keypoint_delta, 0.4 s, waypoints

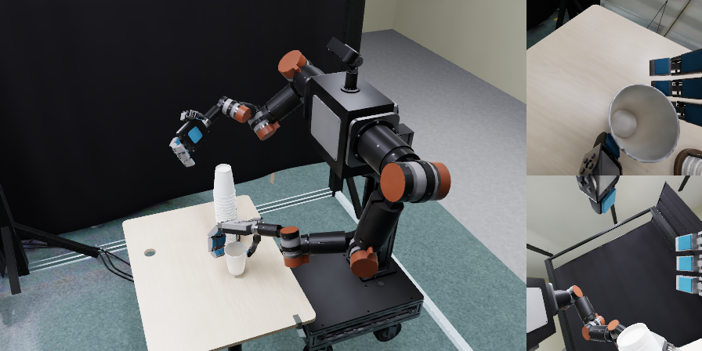R -254 942 1686, 60 -48 -64, 19 -69 70, 114, tips -100 -43 147, -145 -176 140, -118 -196 137, -90 -214 134. L -96 1348 1437, -5 90 -43, -100 -2 8, 70, tips -101 55 141, -119 146 144, -86 153 141, -55 163 136. Camera 1454, 0 56 83, 100 0 0

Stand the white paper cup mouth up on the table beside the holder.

R500500500500503497501497503t500500500i500500500m500500500r500500500 L500507500505500501496499502t500499500i500500500m500500500r500500500
